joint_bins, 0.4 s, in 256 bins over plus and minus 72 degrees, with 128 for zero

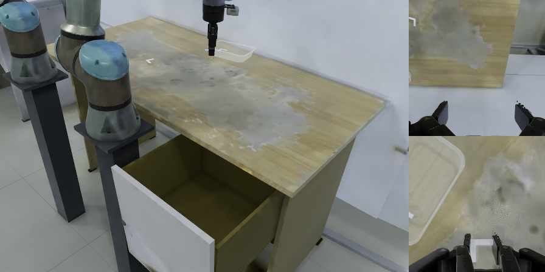R joints 83 -78 117 -130 -90 -138, 502 -154 64, 0 0 -100, -74 -67 0, 32. L joints 73 -127 111 -103 -81 -16, 372 297 423, 49 2 -87, -3 100 0, 88. Camera -457 -972 578, 61 53 -58, 67 -74 3

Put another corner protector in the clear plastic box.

126 144 103 137 128 159 0 128 128 128 128 128 128 255
